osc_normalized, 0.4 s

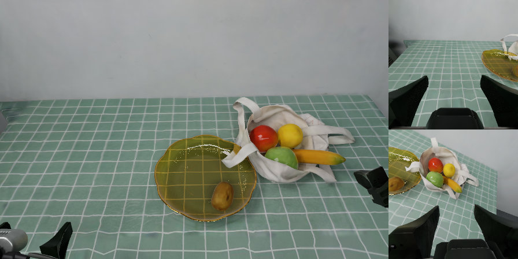R 241 -279 205, 66 0 -75, 30 -92 27, 66. L 173 287 148, 91 -6 -41, -4 -100 5, 100. Camera 17 25 538, 69 0 -72, -2 -100 -2

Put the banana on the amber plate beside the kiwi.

[0.431, -0.007, -0.206, -0.371, 0.571, 0.275, -0.09, 0.000, 0.000, 0.000, 0.000, 0.000, 0.000, -1.00]
